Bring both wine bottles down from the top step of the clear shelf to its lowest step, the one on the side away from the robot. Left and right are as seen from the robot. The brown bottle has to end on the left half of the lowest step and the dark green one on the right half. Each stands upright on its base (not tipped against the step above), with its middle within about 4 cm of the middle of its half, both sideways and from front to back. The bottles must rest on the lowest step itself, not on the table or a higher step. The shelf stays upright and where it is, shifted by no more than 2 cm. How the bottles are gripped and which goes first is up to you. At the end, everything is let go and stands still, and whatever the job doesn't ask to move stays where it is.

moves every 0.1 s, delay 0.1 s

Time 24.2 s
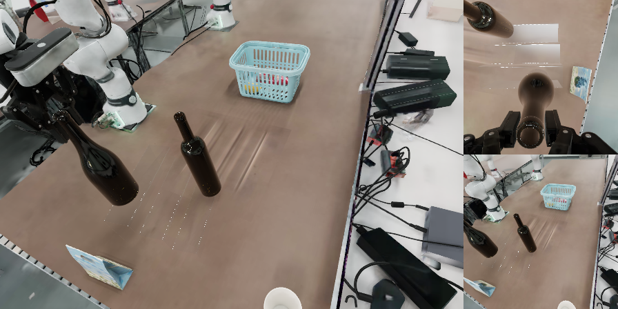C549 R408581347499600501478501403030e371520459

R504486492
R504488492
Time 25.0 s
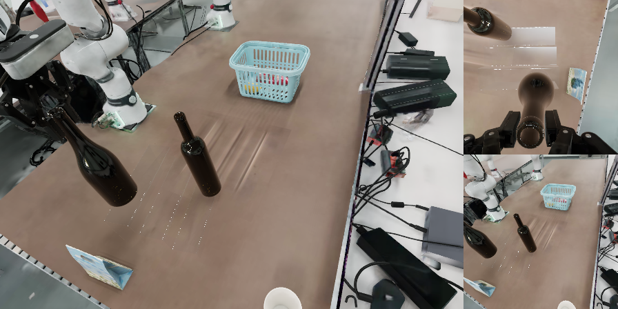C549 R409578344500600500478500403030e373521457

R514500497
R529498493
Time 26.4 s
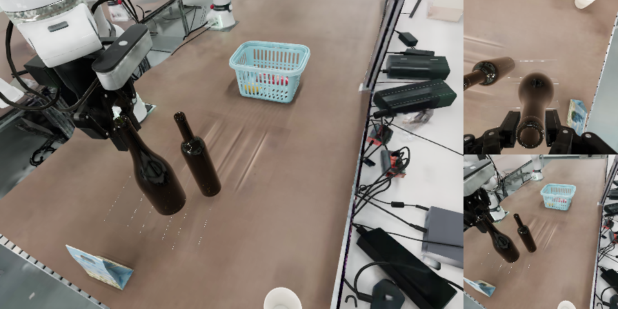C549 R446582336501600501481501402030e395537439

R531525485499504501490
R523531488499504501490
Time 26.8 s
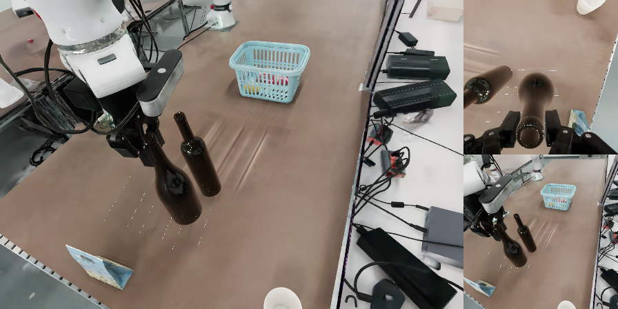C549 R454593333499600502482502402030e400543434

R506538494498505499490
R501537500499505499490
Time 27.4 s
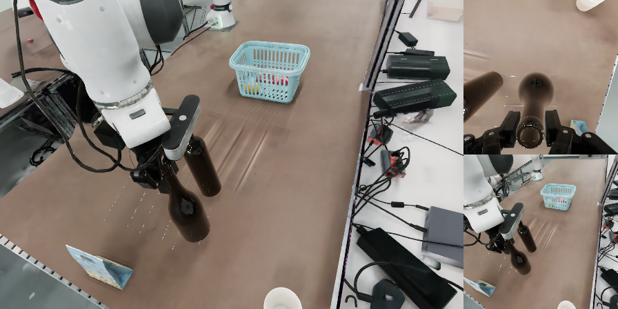C549 R456609329499600501480501402030e402544434

R498509509498503499490
R498506509498503499490
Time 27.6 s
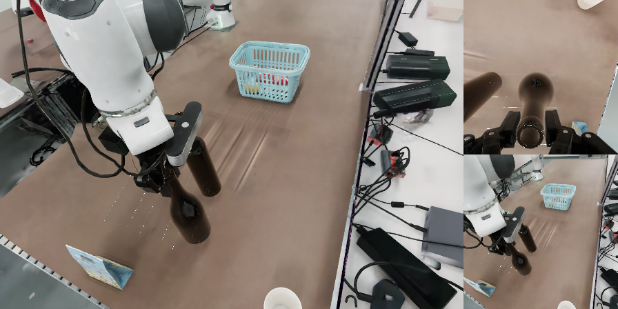C549 R456612329499600501480501402030e402544434

R497504509498503499490
R496503510499503499490
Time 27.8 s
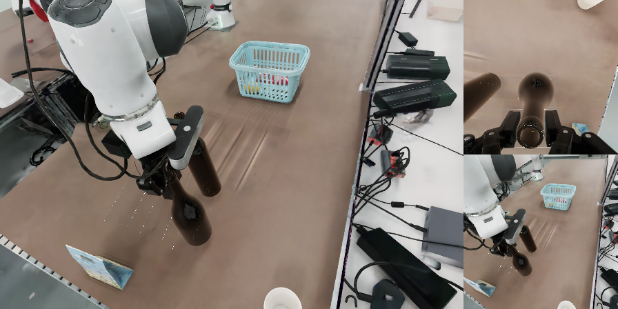C549 R456614329499600501480501402030e402544435

R496503510499503499490
R496501510499503499490
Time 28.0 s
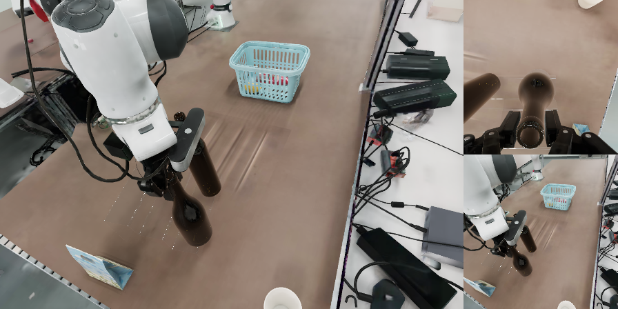C549 R456614329499600501480501402030e402544435

R496502509499503499490
R497504509499503499490
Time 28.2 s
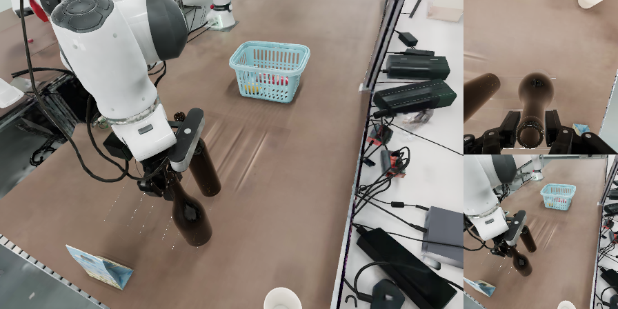C549 R456614329499600501480501402030e402544435

R497504509499503499521
R497504509499502499521
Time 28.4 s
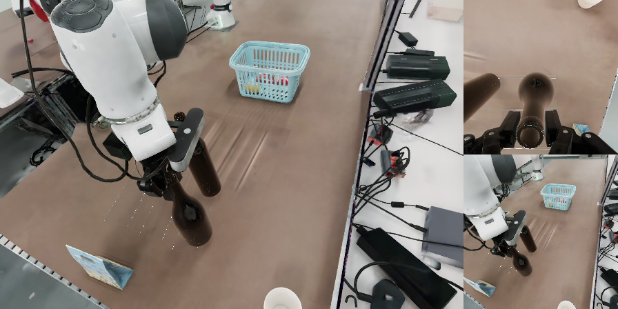C549 R456614329499600501480501402030e402544435

R497504509499502499521
R497504510499502499517
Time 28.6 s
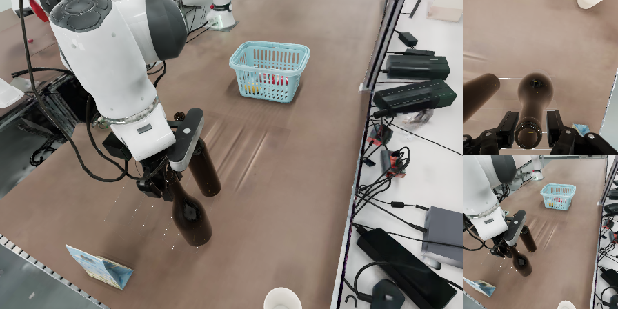C549 R456614329500600500480500402044e402544435

R496506511500502500507
R496507511
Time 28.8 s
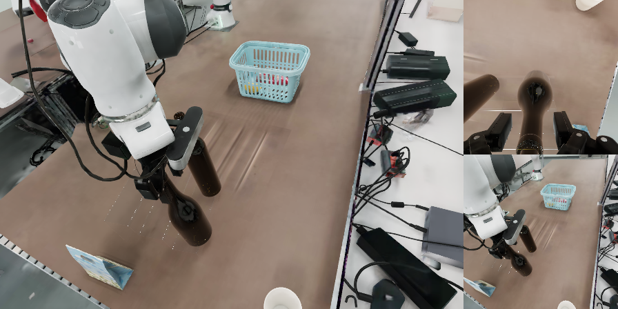C549 R457613328501600499480499402051e401543436

R494510512
R491513512502503502500
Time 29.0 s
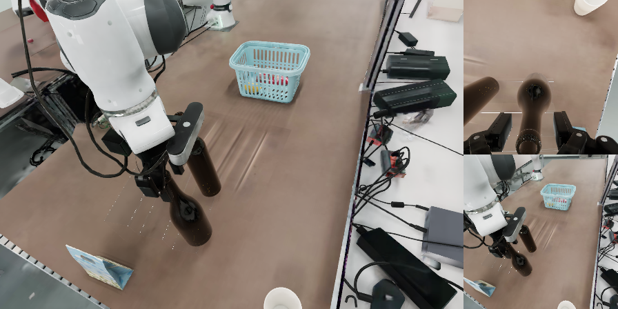C549 R458611329502600498480498402051e401542437

R488517510502503503500
R488518506502502503500
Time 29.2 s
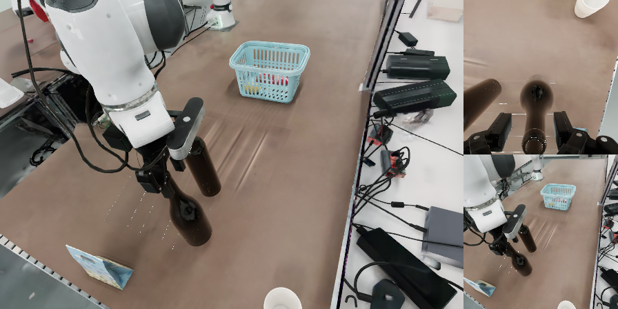C549 R458612331503600499479499402051e400540438

R489515503502501503500
R493509500
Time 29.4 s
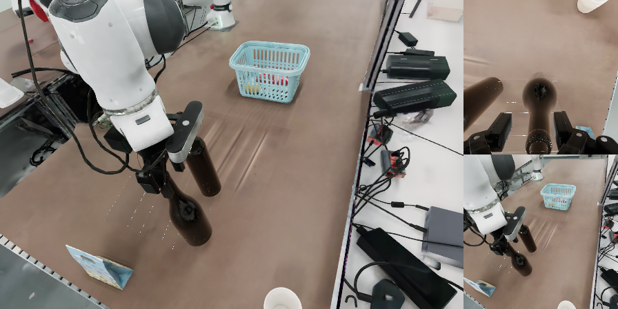C549 R456615332501600500478500403051e400540438

R496502498
R499498497
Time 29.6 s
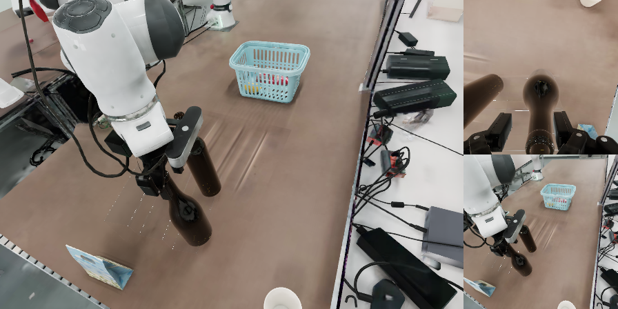C549 R455616332500600501478501403051e400540439

R501497497
R501497497
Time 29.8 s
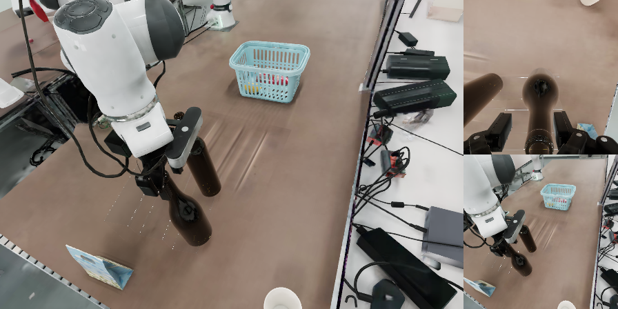C549 R455616332500600501478501403051e400540439

R501497497
R501497497
R501498497
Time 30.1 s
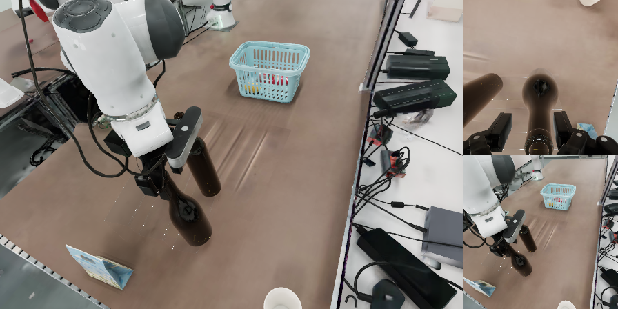C549 R455616332500600500478500403051e400540439

R500499498
hold
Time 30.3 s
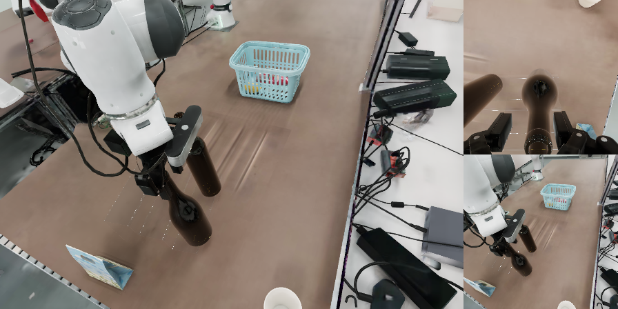C549 R456615332501600500478500403051e400540439

R499502499
R499502499
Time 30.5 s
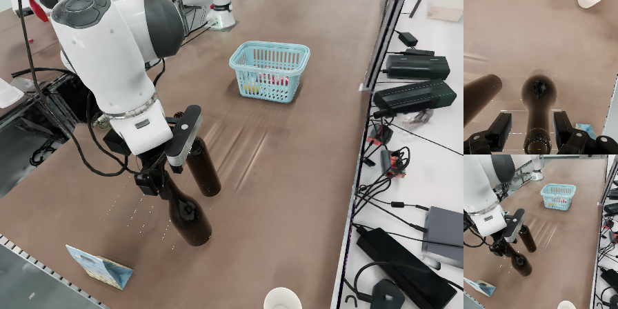C549 R455615332501600500478500403051e400540438

R500502500
R501502500
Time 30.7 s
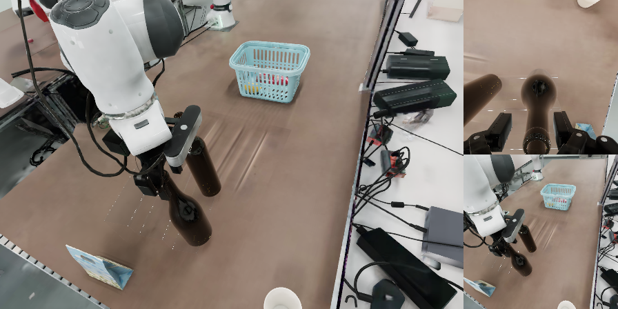C549 R455615332501600500477500403051e400540438

R501502500
R501502499
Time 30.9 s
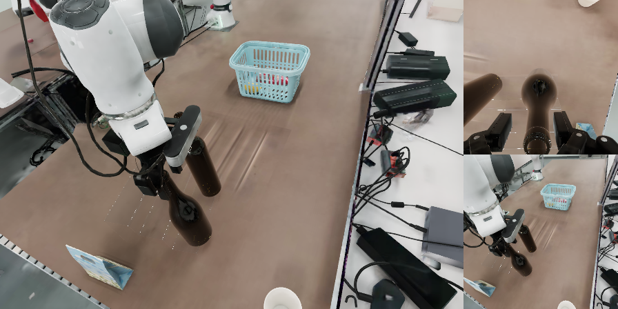C549 R455615332500600500478500403051e400540438

R501502499
R501502499
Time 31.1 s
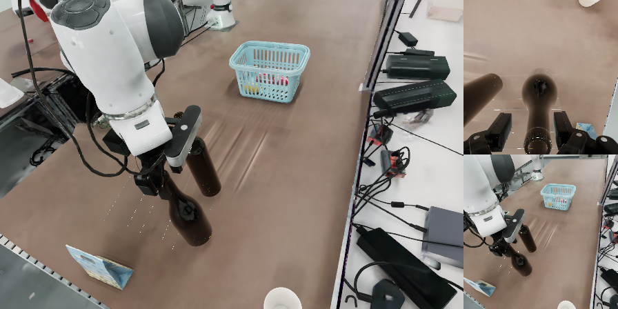C549 R455615332500600500478500403051e400540438

hold
hold
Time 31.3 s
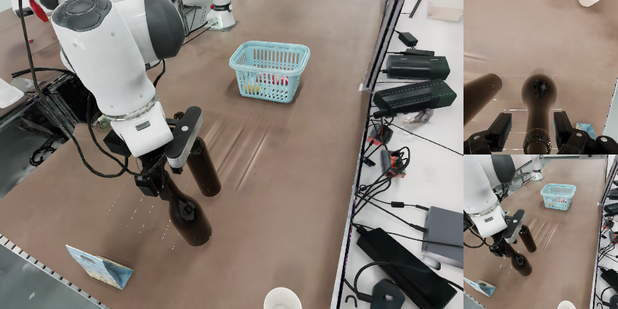C549 R455616332500600500478500403051e400540438

hold
hold
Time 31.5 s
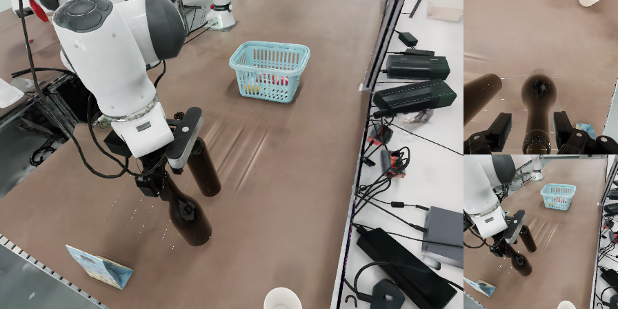C549 R455616332500600500478500403051e400541438

R500481500500500500513
R500464500500500500513
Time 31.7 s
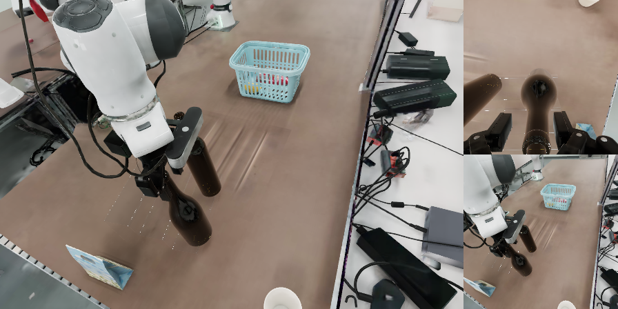C549 R455615332500600500478500403051e400541438

R500443500499500500512
R500429498
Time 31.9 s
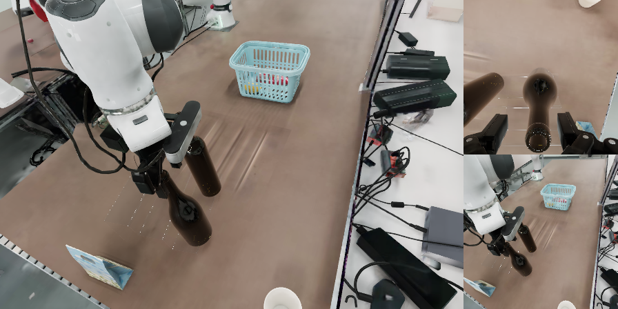C549 R455608332500600501478501402064e400541437

R501447498
R501469497
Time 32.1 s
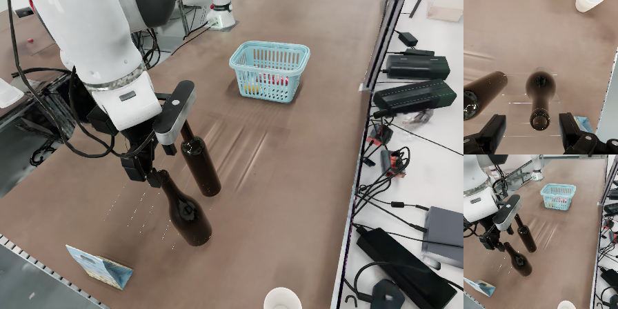C549 R455596333500600500478501402063e399541437

R503493495
R503506495
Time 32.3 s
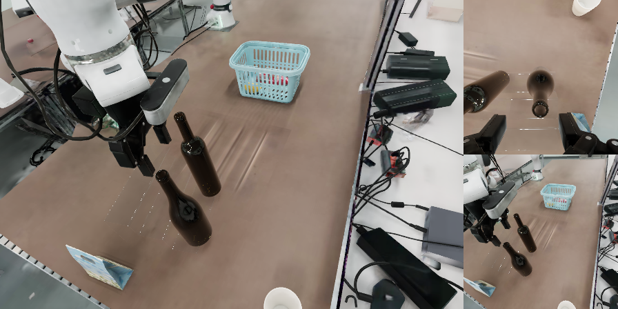C549 R454593332501600500478500403063e399541436

R503508496
R503505498
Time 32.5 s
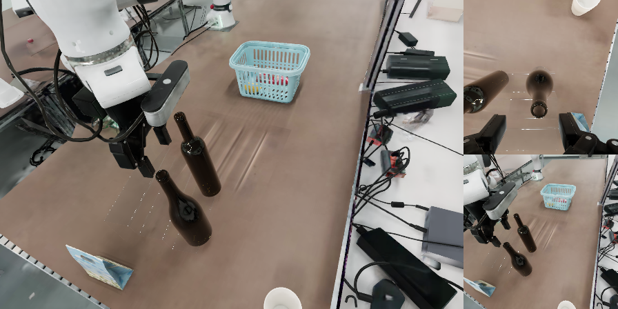C549 R455594332500600500478500403063e399542435

R503501499
R502498500
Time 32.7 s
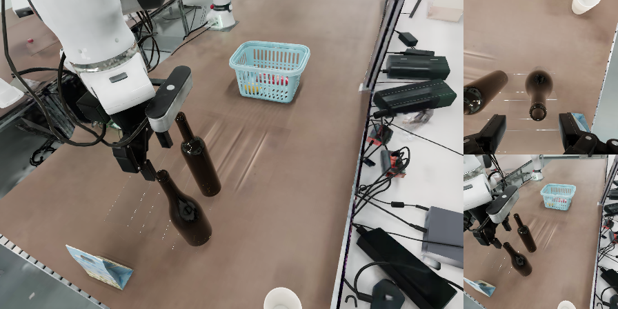C549 R455595331499600500478500403063e400543435

R501497500
R500497501
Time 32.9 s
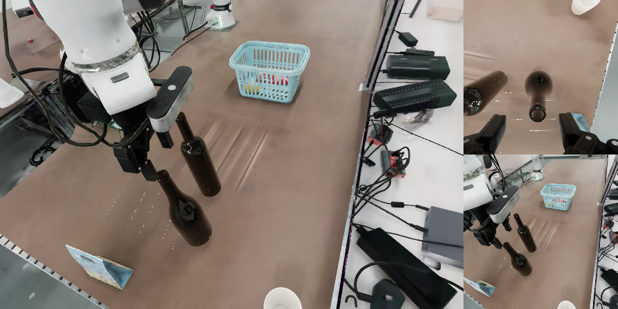C549 R455595331499600500478499403063e400543435

hold
hold
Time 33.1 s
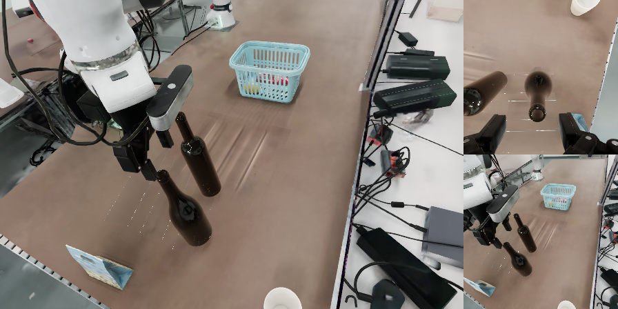C549 R455595331500600499478499403063e400543435

hold
hold
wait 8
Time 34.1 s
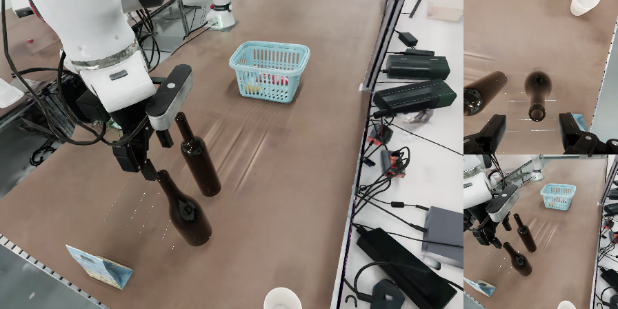C549 R455594331500600499478499403063e400543435

hold
hold
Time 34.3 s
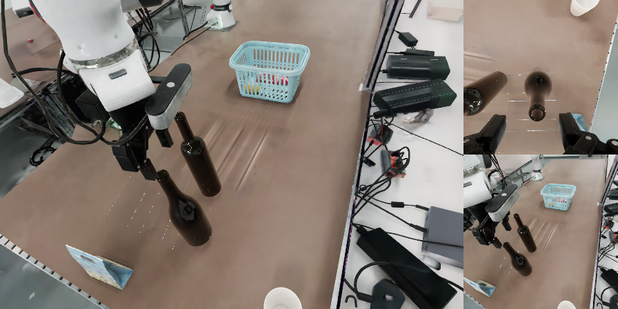C549 R455594331500600499478499403063e400543435

done
